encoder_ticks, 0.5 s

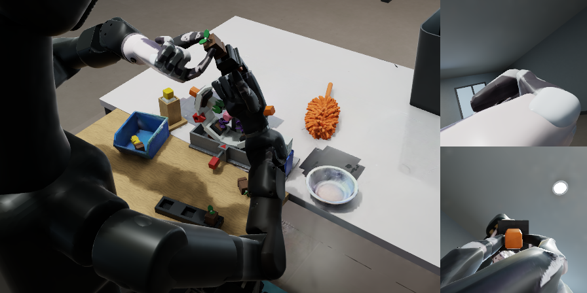R joints -45 -11 20 13 92 11 46, 399 -87 403, -43 -6 90, 65 68 36, 19, tips -14 92 166, -12 129 173, -20 99 121, -39 101 117, -57 106 111. L joints -78 37 -45 -21 124 -3 32, 337 -80 474, 51 -73 46, -65 -68 -35, 22, tips 8 101 163, 7 146 175, 24 114 117, 31 107 108, 55 106 110. Camera -214 -485 834, 62 44 -65, 57 -82 -2
1535,1928,2272,2195,3094,2172,2574,19,-14,92,166,-12,129,173,-20,99,121,-39,101,117,-57,106,111,1157,2468,1540,1809,3463,2010,2410,22,8,101,163,7,146,175,24,114,117,31,107,108,55,106,110

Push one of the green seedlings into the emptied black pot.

1535,1928,2272,2195,3094,2172,2574,0,-14,91,166,-12,129,173,-20,99,121,-39,101,117,-57,106,111,1167,2464,1535,1838,3461,2038,2447,0,8,101,163,7,146,175,24,114,117,31,107,108,55,106,110
